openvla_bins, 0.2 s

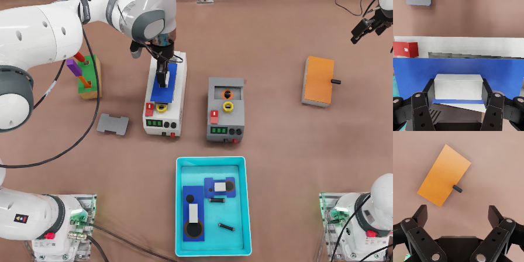R 554 -305 912, 1 32 95, 93 -36 11, 87. L -118 -192 1015, -6 56 83, 6 -83 56, 64. Camera 1054, -1 -32 -95

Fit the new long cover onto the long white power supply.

128 128 128 128 128 128 255 128 128 128 127 128 128 70
